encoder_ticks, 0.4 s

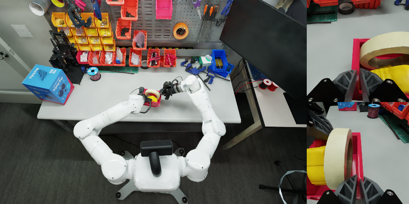R joints -25 -52 44 -72 22 35 73, 552 -55 120, 18 76 -62, 97 -24 -1, 3. L joints 7 -47 -19 -114 -141 35 79, 516 61 134, 61 -16 -77, -25 -97 0, 2. Camera -119 27 1193, 49 -3 -87, -5 -100 0
1762,1457,2548,1231,2303,2442,2873,3,2128,1519,1836,746,449,2452,2943,2

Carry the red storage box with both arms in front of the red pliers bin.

1770,1461,2551,1231,2303,2444,2876,0,2100,1515,1852,753,443,2444,2936,0
